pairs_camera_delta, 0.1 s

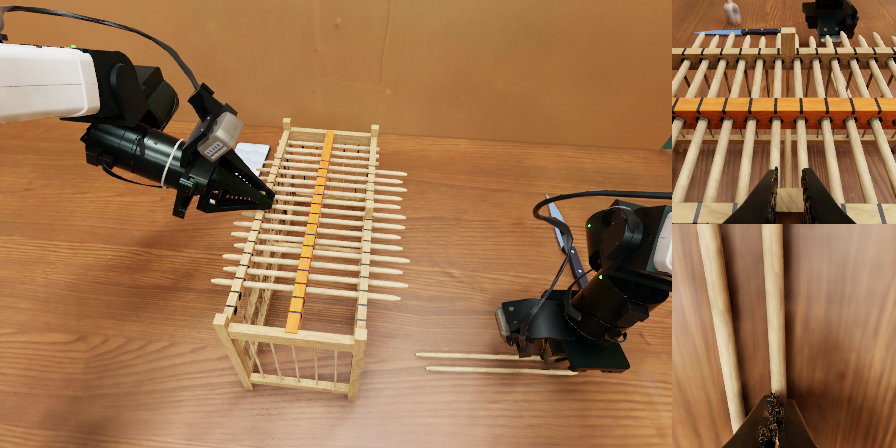R 299 182 524, -2 66 75, 2 -75 66, 5. L -93 -33 472, 90 36 26, -11 75 -65, 12. Camera 523, 2 -66 -75

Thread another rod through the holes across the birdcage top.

R: position x=+5 y=-29 z=-16 rotation rx=+6.7 ry=+2.0 rz=-1.6 grip=-5 | L: position x=+0 y=+3 z=+5 rotation rx=-0.9 ry=+0.0 rz=+0.4 grip=-12
